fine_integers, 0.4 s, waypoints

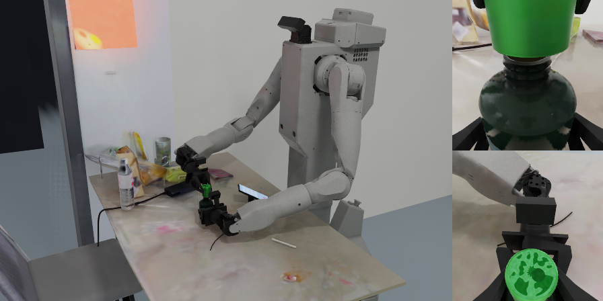R 552 85 136, -23 88 -42, 97 25 -1, 37. L 554 86 44, 16 -98 -13, -99 -16 0, 62. Camera 1059 1694 926, -33 -88 -34, -94 35 0
55241,8497,13566,-12952,-16609,-8157,3682,55425,8645,4445,14299,-12104,12600,6213

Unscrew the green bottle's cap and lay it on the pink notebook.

52528,2835,15032,-13849,-16059,-8948,0,55431,8645,4535,14319,-12038,12682,8524
